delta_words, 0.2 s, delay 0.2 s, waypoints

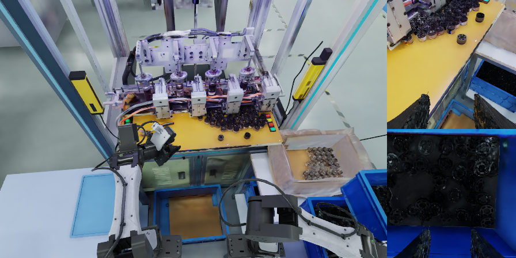R 503 811 54, 41 91 0, 4 -2 -100, 36. L -66 677 399, 72 47 52, 59 -1 -81, 39. Camera 1015, 0 82 57, 100 0 0

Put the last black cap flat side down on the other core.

R right 14 down 35 near 11 tipaway 1 cw 1 tipright 2 close 1 L right 0 tipaway 0 close 1
